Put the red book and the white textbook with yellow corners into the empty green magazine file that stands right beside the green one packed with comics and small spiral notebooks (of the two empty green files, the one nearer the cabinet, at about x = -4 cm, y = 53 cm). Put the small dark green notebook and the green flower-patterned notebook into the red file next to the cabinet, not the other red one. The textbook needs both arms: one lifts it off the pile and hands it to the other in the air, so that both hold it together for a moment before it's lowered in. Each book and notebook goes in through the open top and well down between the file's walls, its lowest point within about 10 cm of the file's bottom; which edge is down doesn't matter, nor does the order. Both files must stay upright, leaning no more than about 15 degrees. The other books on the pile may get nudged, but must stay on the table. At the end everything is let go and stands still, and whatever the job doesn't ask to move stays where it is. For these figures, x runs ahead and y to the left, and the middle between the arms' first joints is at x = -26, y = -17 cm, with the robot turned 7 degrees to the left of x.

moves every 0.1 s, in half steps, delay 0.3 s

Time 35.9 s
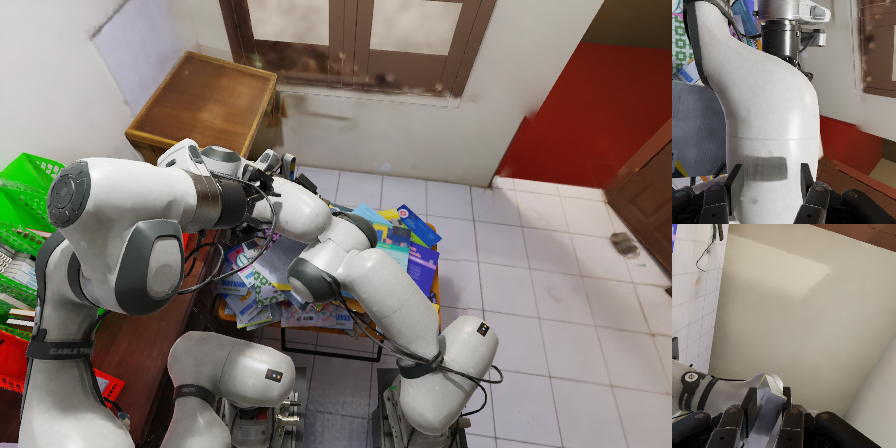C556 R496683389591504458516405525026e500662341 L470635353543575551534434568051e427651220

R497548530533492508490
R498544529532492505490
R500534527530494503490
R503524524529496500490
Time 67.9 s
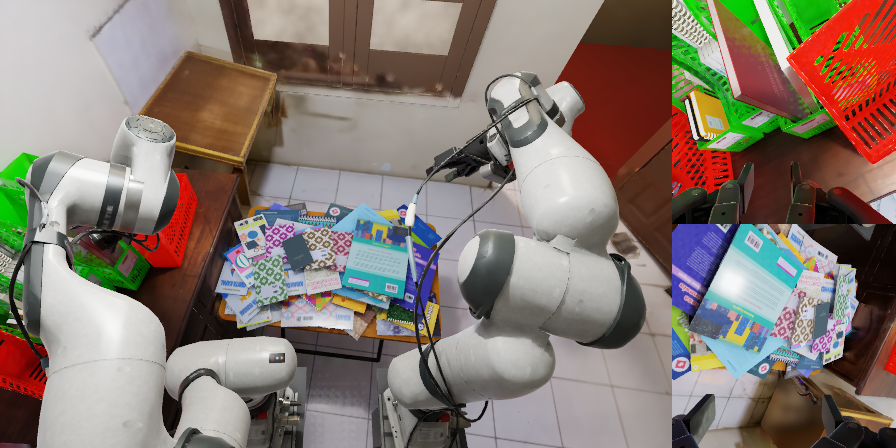C556 R568682413438579504424442472089e568605300 L381668350447584492552540575036e447621240

L551566505492514514500
L550570506492514514500
L555578510491516516500
L544564507494514515500
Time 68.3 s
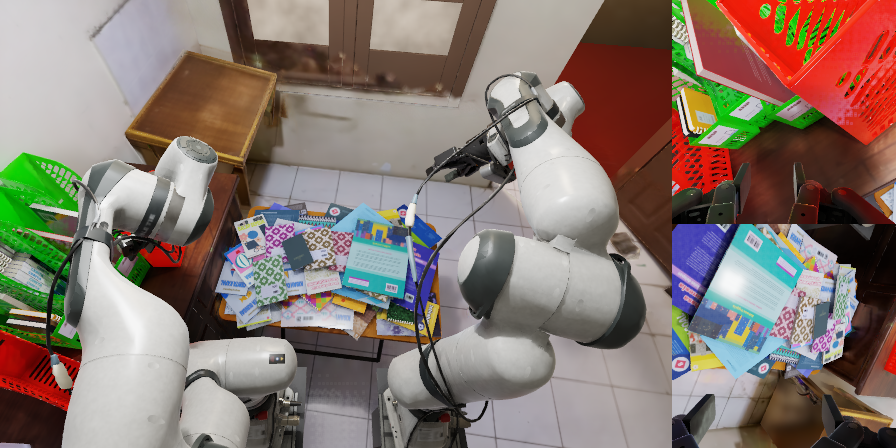C556 R568682413438579504424442472089e568605300 L388676350441580490553548569040e448622239

L543568509491514516500
L545572511491514516500
L550580513491516518500
L541568510492512514500
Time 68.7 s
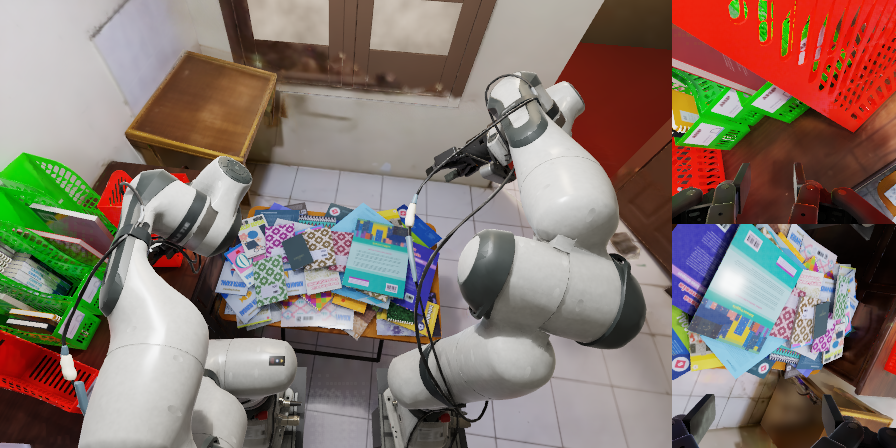C556 R568682413438579504424442472089e568605300 L396686352434575491554556562040e448621240

L541570510491514516500
L543572511491516516500e486470546
L549580512491518518500e489464559
L541566508492514514500
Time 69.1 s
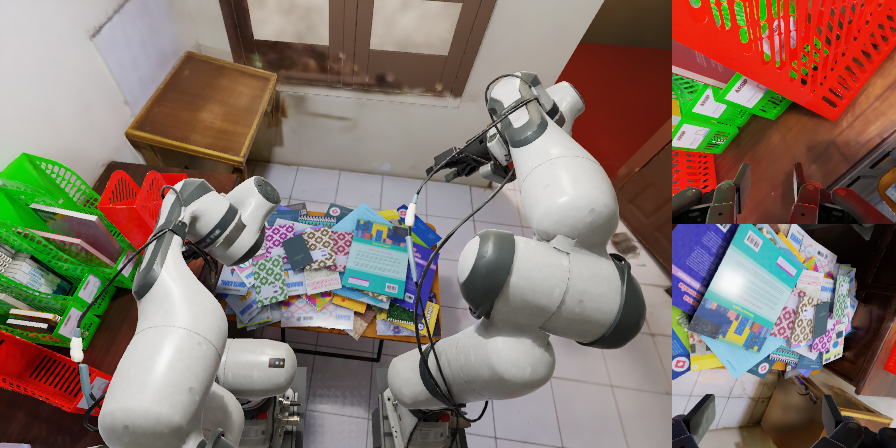C556 R568682413438579504424442472089e568605300 L402694354429570492554562557040e447620243

L541570508491516516505
L544572507493518517505
L550580506492520519500
L541566502493516517500
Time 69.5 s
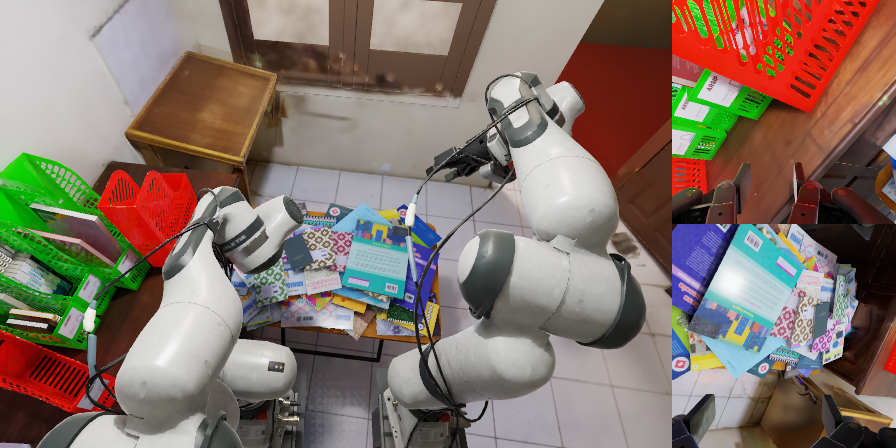C556 R568682413438579504424442472089e568605300 L409705356422563496553569549041e446615250

L542568500493518517500
L546572499493522517500
L555578497493524517500
L543564494494520515500
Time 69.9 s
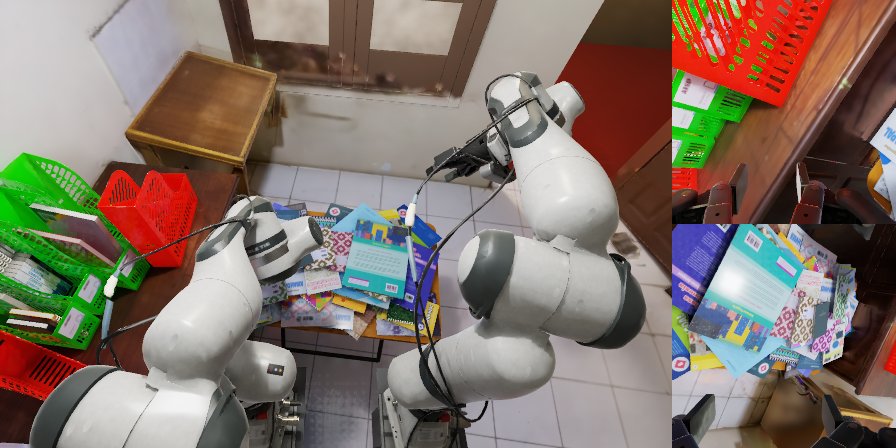C556 R568682413438579504424442472089e568605300 L416714357417556501552575542045e447610259

L544566492494522515500
L549568489496524513500
L558576488495528515500
L544560486497522512500
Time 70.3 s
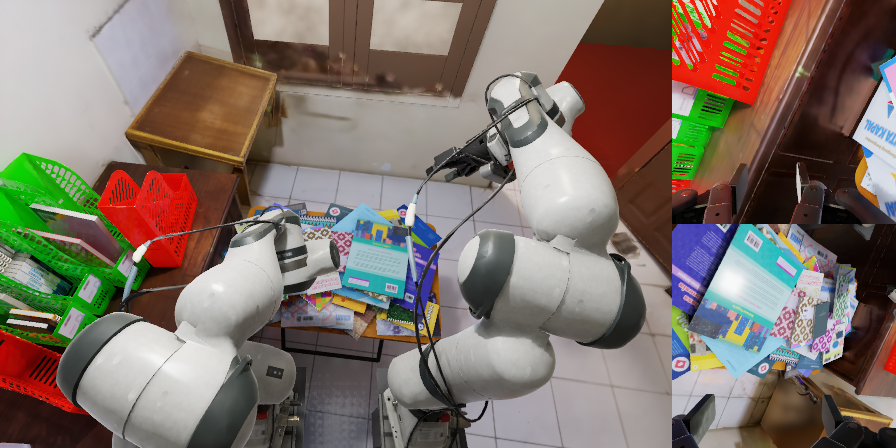C556 R568682413438579504424442472089e568605300 L422722358414551509550579535045e450607269

L547562483495522511500
L551564482495524511500
L561570483495528511500
L552556486496522507500
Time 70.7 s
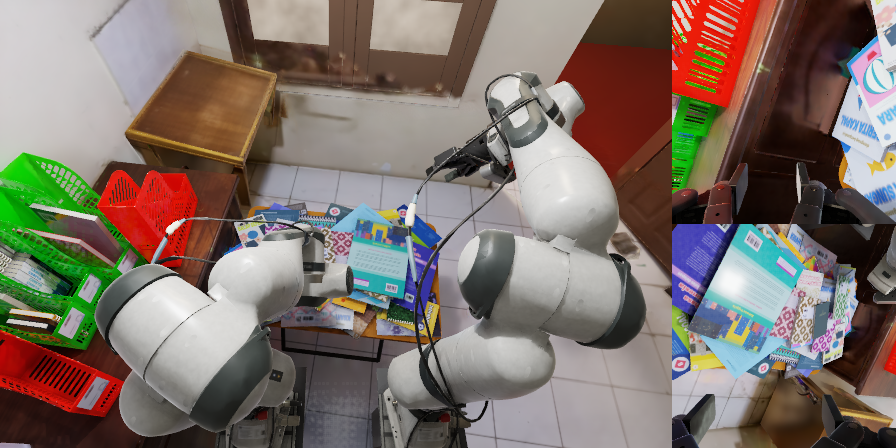C556 R568682413438578504424442472089e568605300 L430732357413545520549583527045e455604283

L555560483496522507500
L557560483495524509500
L561562483495526509500
L551550482497522510500
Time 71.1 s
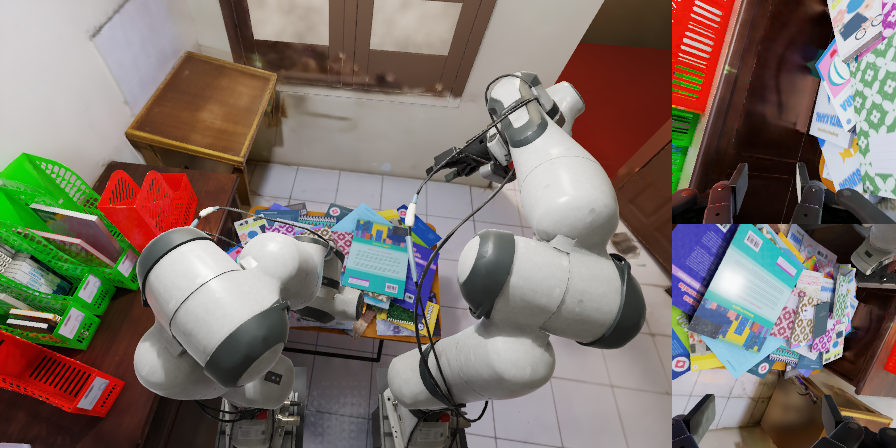C556 R568682413438578504424442472089e568605300 L438740355414542531548585519045e460605295

L545544482497520512500
L537536486499516510500
L533530489499514510500
L528524490500512508500
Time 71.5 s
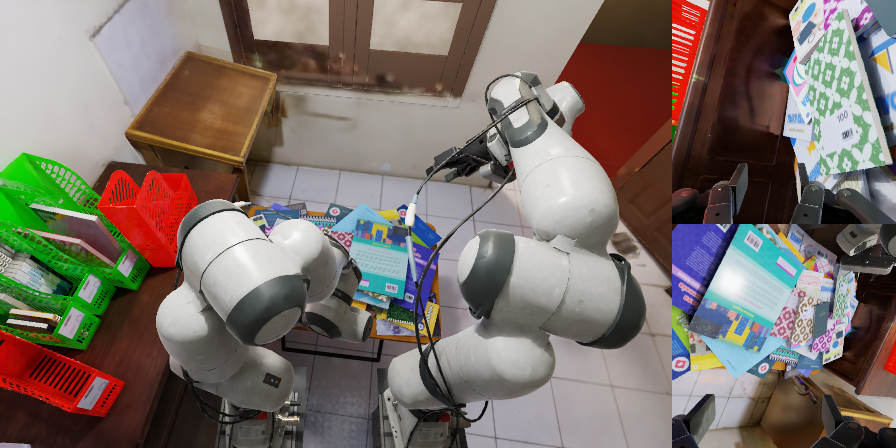C556 R568682413438578504424442472089e568605300 L447749353418541541549587510045e466608308

L523518492502512509500
L519512493502510507500
L516508494502508507500
L514506496502508507500
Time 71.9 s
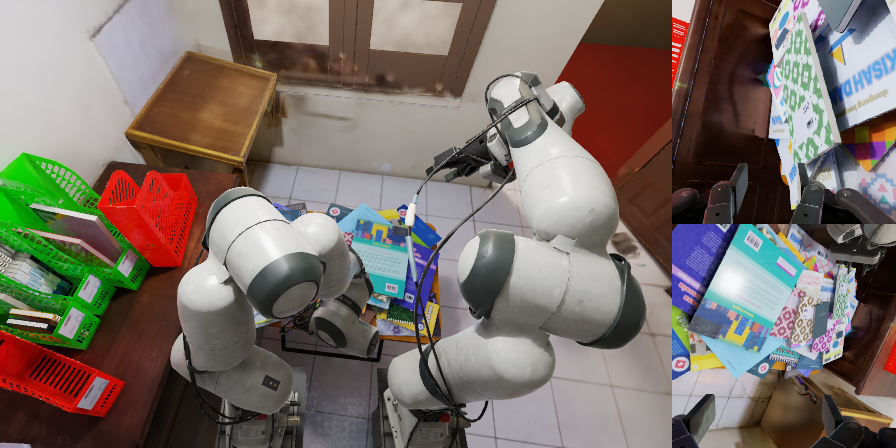C556 R568682413438578504424442472089e568605300 L452755352421540546548588506045e472612317

L511504497502508507500
L511506497502508507500
L507502496502506507500
L503498497503504505500
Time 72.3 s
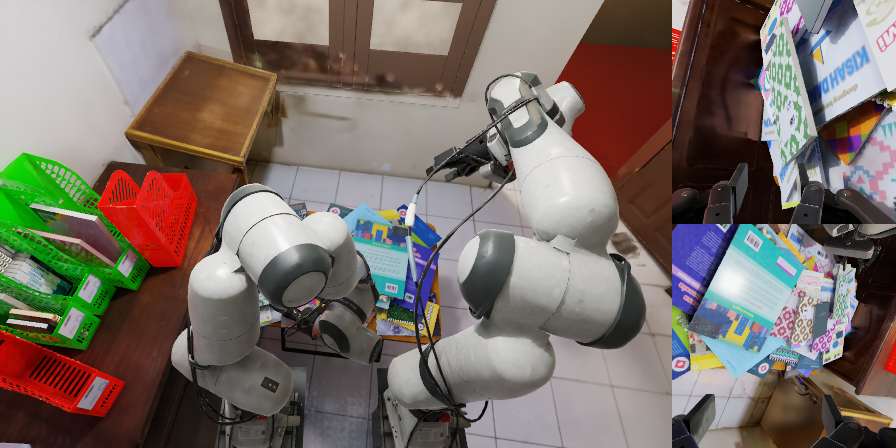C556 R568682413438578504424442472089e568605300 L455757351422540549547588503045e475615322

L501494498503502505500
L498490501503502505500
L498488501505502506500
L496488501505502506500
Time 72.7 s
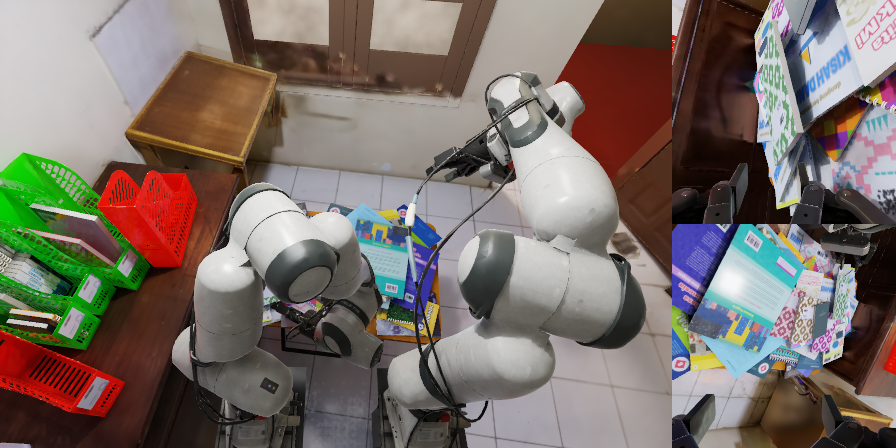C556 R568682413438578504424442472089e568605300 L456759350423540550547588502045e477617324

L498492499
L499496498
hold
hold
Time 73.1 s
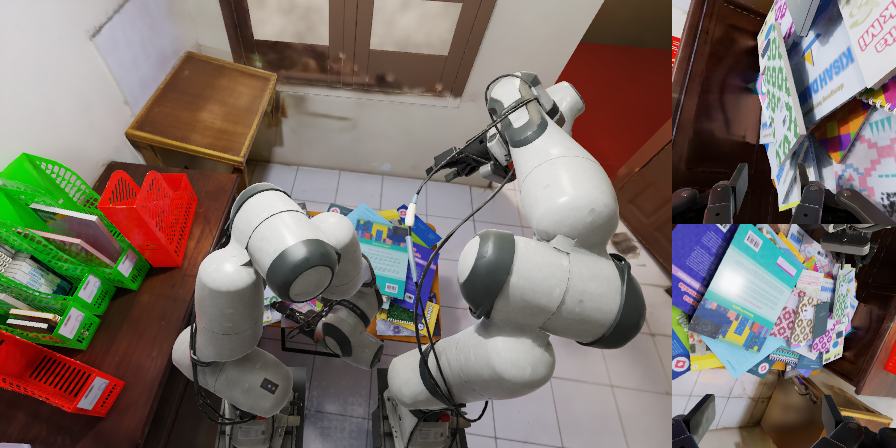C556 R568682413438578504424442472089e568605300 L456758351423538551546589503045e477617324

hold
hold
hold
L498502501
